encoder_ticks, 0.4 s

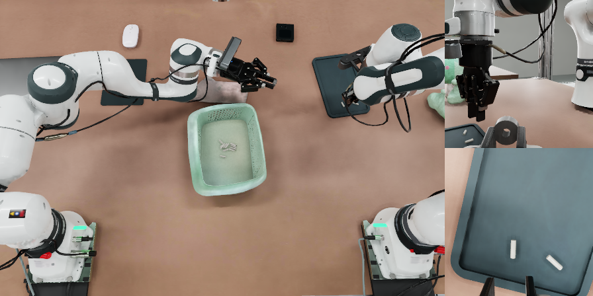R joints 9 7 2 -148 -1 156 -11, 436 -439 67, 1 0 -100, 41 -91 1, 30. L joints 1 93 -70 -74 -22 135 117, 464 -146 146, -41 -91 0, -91 41 0, 21. Camera -94 18 1035, 35 0 -94, -1 -100 -1
2150,2125,2075,363,2034,3819,1919,30,2060,3104,1247,1206,1795,3580,3379,21

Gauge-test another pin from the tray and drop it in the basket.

2149,2215,2071,389,2033,3872,1950,30,2060,3104,1247,1206,1795,3581,3379,0
